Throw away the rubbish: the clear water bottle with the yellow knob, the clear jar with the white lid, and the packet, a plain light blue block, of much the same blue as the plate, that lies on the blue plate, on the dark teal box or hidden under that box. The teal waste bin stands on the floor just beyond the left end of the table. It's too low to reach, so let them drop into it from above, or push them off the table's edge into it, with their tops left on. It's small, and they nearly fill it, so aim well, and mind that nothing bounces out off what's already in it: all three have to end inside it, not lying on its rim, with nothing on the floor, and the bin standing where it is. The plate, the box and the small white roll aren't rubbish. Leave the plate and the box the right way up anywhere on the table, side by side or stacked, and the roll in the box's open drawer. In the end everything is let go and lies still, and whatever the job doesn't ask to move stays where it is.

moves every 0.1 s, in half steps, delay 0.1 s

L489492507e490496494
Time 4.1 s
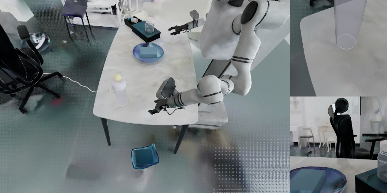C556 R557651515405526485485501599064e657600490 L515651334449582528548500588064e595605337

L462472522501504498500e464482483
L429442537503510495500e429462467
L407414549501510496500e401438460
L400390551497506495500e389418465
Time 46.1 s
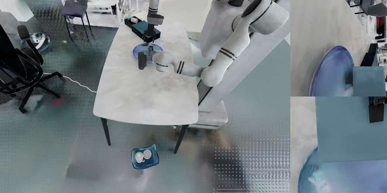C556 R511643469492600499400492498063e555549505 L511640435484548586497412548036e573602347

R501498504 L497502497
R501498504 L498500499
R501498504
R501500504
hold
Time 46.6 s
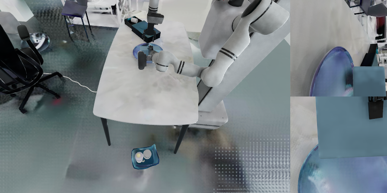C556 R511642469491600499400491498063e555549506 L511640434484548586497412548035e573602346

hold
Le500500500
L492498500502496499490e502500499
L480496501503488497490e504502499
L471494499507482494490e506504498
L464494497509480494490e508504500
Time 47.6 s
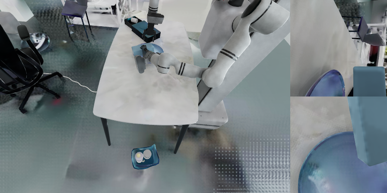C556 R511642470491600499400491498063e555549506 L497637433465540585479409535035e575603346

L432488470521458486490e515508500
L428486461523456486490e516508500
L427486451527454487490e517508502
L428490440529450486490e519510501
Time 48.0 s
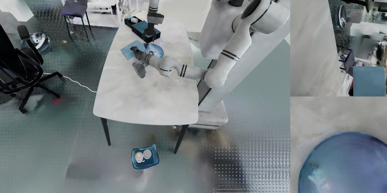C556 R511642470491600499400491498063e555549506 L482634426443531576462408510035e578604346

L431496427531448484490e521510501
L434494414532448487490e519508501
L441496402534446489490e521508501
L450504389538444486490e523510502
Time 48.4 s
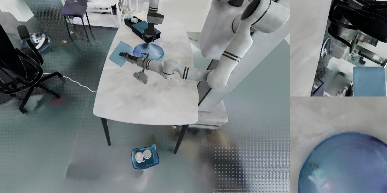C556 R511642470491600499400491498063e555549506 L467632409420523556456415472035e582606346

L460508380538444488490e523508502
L473510373535442493490e523508502
L487518365539440492490e524508504
L501518361532444498490e524510506
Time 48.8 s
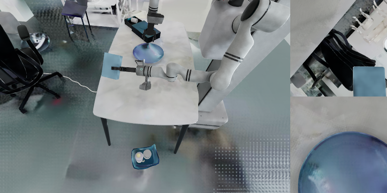C556 R511642470491600499400491498063e555549506 L459633383404518523471433432035e586607346

L514522358537442499490e524508504
L529524358531442500490e521506503
L544526360533444502490e521506503
L558526367530446504490e524506504
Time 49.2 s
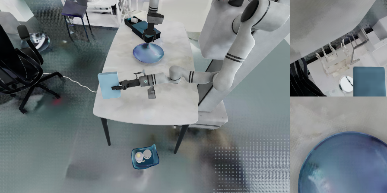C556 R511642470491600499400491498063e555549506 L463638353403517486505454411035e591609347

L570526372527446507490e522506505
L578524380525446508490e520506505
L586524388521448509490e518504506
L592520401519452509490e518504506
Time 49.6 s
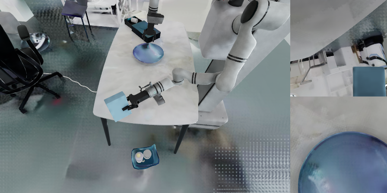C556 R511642470491600499400491498063e555549506 L477643326414519452543475413035e595610347

L594518411515456509490e518504504
L595514421511458511490e516504504
L592512432509460510490e514504505
L589510444506464509490e514502505
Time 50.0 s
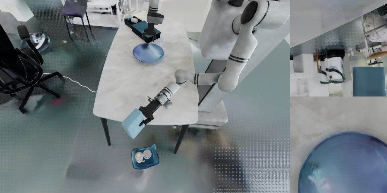C556 R511642470491600499400491498063e555549506 L497646307433519429571489430035e598611348

L581506454506468509490e513502503
L573504462504474507490e513502503
L563500471502478508490e511502503
L551500480502482506490e507502502
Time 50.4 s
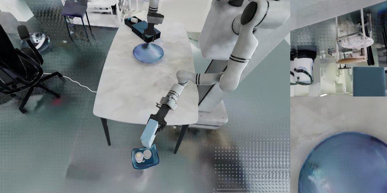C556 R511642470491600499400491498063e555549506 L513648298449519416585496447035e600611349

L534500487501488504490e505502503
L519500493499494502490e504500501
L508498498e502500501
hold
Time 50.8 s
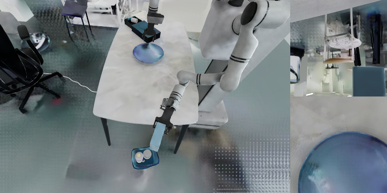C556 R511642470491600499400491498063e555549506 L520648295455518413589499454035e601611349

L499496502
hold
hold
hold
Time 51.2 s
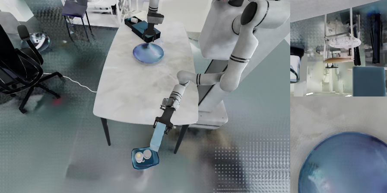C556 R511642470491600499400491498063e555549506 L520648295455518412589499454035e601611349

hold
hold
L500500500500500500530
L500500500500500500530
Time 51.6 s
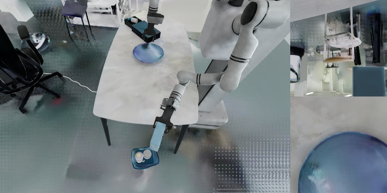C556 R511642470491600499400491498063e555549506 L520648295455518413589499454037e601611349

L500498500500500500525
L500500500502500499507
L503480503e498492478
L506458507e503488472
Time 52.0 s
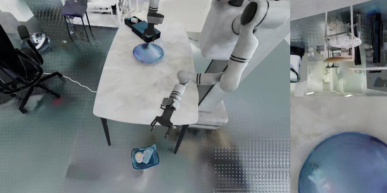C556 R511642470491600499400491498063e555549506 L520647296455518413589499454063e601611349

L514436523
L525428539
L522444538
L518462528
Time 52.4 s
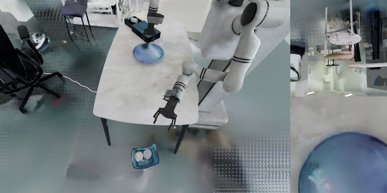C556 R511642470491600499400491498063e555549506 L523634301455518413589498454063e603610346

L508482514e496496493
L501496504e493496489
hold
hold
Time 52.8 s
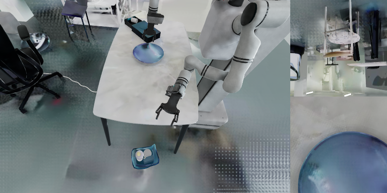C556 R511642470491600499400491498063e555549506 L524630304455518412589499454063e604610345

hold
hold
hold
hold
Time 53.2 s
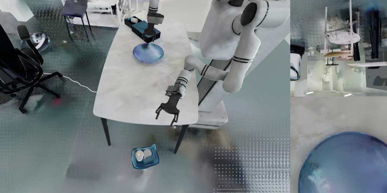C556 R511642470491600499400491498063e555549506 L524630304455518413589499454063e603610345

hold
hold
hold
hold
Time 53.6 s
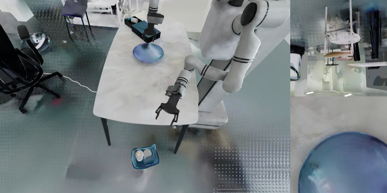C556 R511642470491600499400491498063e555549506 L524630304455518413589499454063e603610345

hold
hold
hold
hold
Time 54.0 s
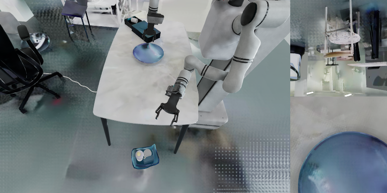C556 R511642470491600499400491498063e555549506 L524630304455518413589499454063e603610345

done
